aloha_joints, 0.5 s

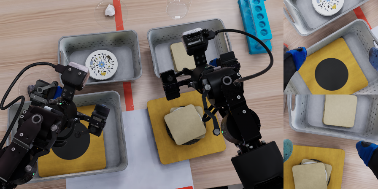R joints 11 17 -16 90 17 -4 -65, 339 -151 110, 49 8 -87, 17 -99 1, 93. L joints -14 -36 39 97 -36 5 54, 306 102 111, 45 -27 -85, -52 -85 0, 94. Camera 51 5 903, 30 -4 -95, -14 -99 0
[-0.251, -0.633, 0.686, 1.693, -0.632, 0.089, 0.936, 0.99, 0.192, 0.305, -0.279, 1.576, 0.293, -0.072, -1.132, 0.99]

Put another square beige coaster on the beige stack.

[-0.251, -0.633, 0.686, 1.693, -0.632, 0.089, 0.936, 1.00, -0.276, 0.385, -0.299, 1.911, 0.242, -0.092, -0.977, 1.00]
